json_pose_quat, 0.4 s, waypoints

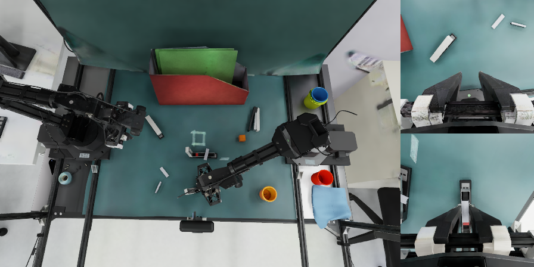R -189 -52 46, 5 -13 -99, -94 -33 0, 12. L -27 240 202, -3 -24 -97, -99 13 0, 28. Camera -268 -2 975, 30 -1 -95, 2 -100 1
{"right": {"position": [-0.189, -0.052, 0.046], "rotation": [0.037, 0.815, -0.576, 0.057], "gripper": 0.012}, "left": {"position": [-0.027, 0.240, 0.202], "rotation": [0.092, 0.655, -0.746, 0.079], "gripper": 0.028}}

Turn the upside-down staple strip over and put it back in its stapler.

{"right": {"position": [-0.189, -0.053, 0.044], "rotation": [0.039, 0.813, -0.578, 0.058], "gripper": 0.027}}
